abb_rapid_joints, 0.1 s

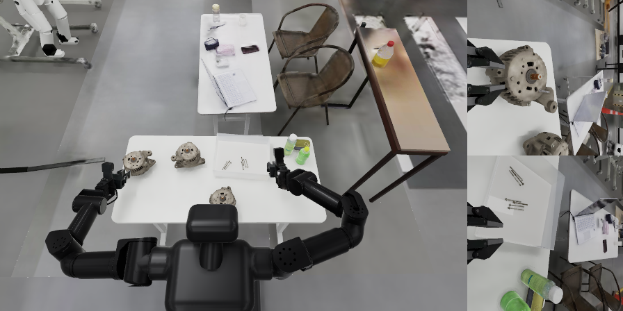R joints -87 -70 109 -112 -104 16 -34, 524 -284 213, 70 11 -71, 15 -99 0, 18. L joints -5 72 -27 -83 69 11 -11, 507 499 144, 78 -20 -59, -23 -97 2, 25. Camera -107 -46 1430, 49 -3 -87, -1 -100 3
T_ROB_R: MoveAbsJ [-87.3,-69.9,109.4,-112.4,-103.7,15.5,-33.5], vmax, fine, tool0;
T_ROB_R: g_MoveTo 17.8;
T_ROB_L: MoveAbsJ [-4.9,72.3,-26.7,-83.0,68.7,10.8,-10.5], vmax, fine, tool0;
T_ROB_L: g_MoveTo 25.2;

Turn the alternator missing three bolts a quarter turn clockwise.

T_ROB_R: g_MoveTo 18.5;
T_ROB_L: MoveAbsJ [-8.0,73.5,-22.4,-92.9,75.1,23.5,2.0], vmax, fine, tool0;
T_ROB_L: g_MoveTo 0.0;
